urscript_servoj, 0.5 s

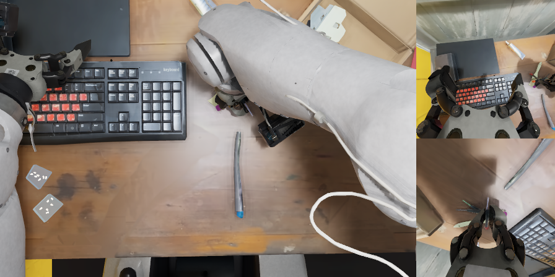R joints 12 -98 -60 -65 -128 -13 -54, 373 -63 32, -20 -15 -97, -58 81 0, 7. L joints 90 -85 -94 -126 77 -8 -64, 450 240 207, 78 -14 -61, -16 -99 3, 121. Camera 290 -6 858, 1 1 -100, 1 -100 -1
servoj([0.2072, -1.7129, -1.0525, -1.1348, -2.2318, -0.2268, -0.9378]) # right
rq_move(240) # right
servoj([1.5748, -1.4876, -1.6340, -2.1951, 1.3446, -0.1348, -1.1197]) # left
rq_move(0) # left

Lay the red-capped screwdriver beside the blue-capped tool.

servoj([0.2721, -1.6878, -1.0140, -1.2020, -2.2391, -0.2538, -0.9603]) # right
rq_move(255) # right
